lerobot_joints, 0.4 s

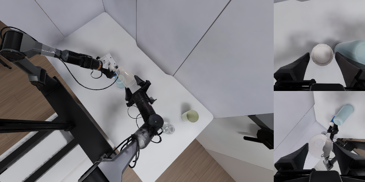R joints 1 93 -58 81 65 20, 350 -108 266, 28 90 -32, -76 1 -65, 74. L joints -36 104 -57 30 27 -52, 351 115 82, 43 -6 -90, -15 -99 0, 78. Camera 232 -269 832, 19 20 -96, 74 -67 0
{"right_j1.pos": 1.2, "right_j2.pos": 93.1, "right_j3.pos": -58.3, "right_j4.pos": 80.7, "right_j5.pos": 64.8, "right_j6.pos": 20.5, "right_grip.pos": 74, "left_j1.pos": -35.8, "left_j2.pos": 103.7, "left_j3.pos": -57.4, "left_j4.pos": 30.1, "left_j5.pos": 27.2, "left_j6.pos": -51.6, "left_grip.pos": 78}

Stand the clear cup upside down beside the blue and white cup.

{"right_j1.pos": 1.2, "right_j2.pos": 93.1, "right_j3.pos": -58.3, "right_j4.pos": 80.7, "right_j5.pos": 64.8, "right_j6.pos": 20.5, "right_grip.pos": 73, "left_j1.pos": -35.9, "left_j2.pos": 95.4, "left_j3.pos": -62.1, "left_j4.pos": 17.9, "left_j5.pos": 38.1, "left_j6.pos": -41.8, "left_grip.pos": 79}
